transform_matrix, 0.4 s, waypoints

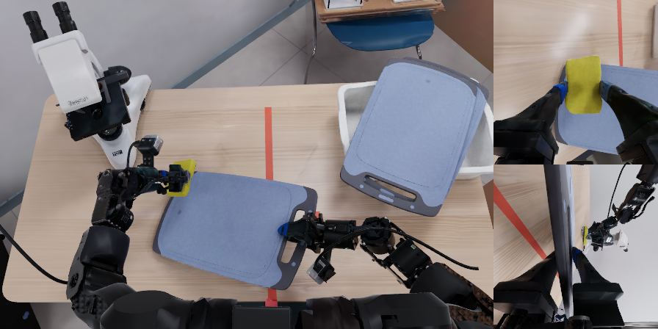R 213 -28 141, 16 90 -40, 15 38 91, 7. L 368 217 95, 40 -41 -82, -18 -91 37, 51. Camera -3 1 994, 40 5 -91, -1 -100 -6
right matrix: -0.975 0.150 0.161 0.213 0.207 0.382 0.901 -0.028 0.074 0.912 -0.403 0.141; gripper: 0.007
left matrix: 0.897 -0.180 0.403 0.368 0.003 -0.910 -0.414 0.217 0.441 0.372 -0.817 0.095; gripper: 0.051

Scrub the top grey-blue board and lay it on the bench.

right matrix: -0.975 0.151 0.162 0.213 0.209 0.381 0.901 -0.028 0.074 0.912 -0.403 0.141; gripper: 0.000
left matrix: 0.904 -0.180 0.389 0.372 0.007 -0.901 -0.433 0.204 0.428 0.394 -0.813 0.087; gripper: 0.010
